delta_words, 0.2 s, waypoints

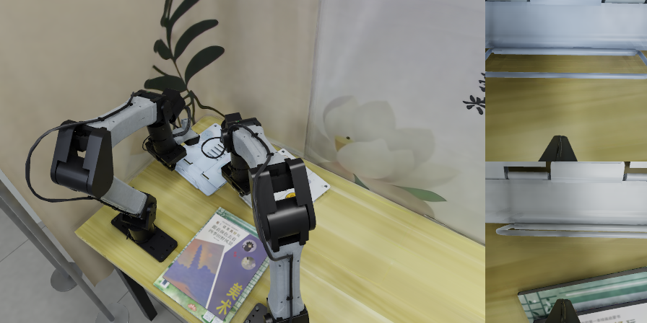R -1 808 583, 0 100 6, 65 4 -75, 0. L -206 807 673, 4 100 4, 72 0 -69, 0. Camera 896, 0 76 65, 100 0 0

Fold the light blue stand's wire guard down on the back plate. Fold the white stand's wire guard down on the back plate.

R right 11 up 2 near 9 tipnear 2 cw 1 tipright 2 L left 1 near 1 tipnear 1
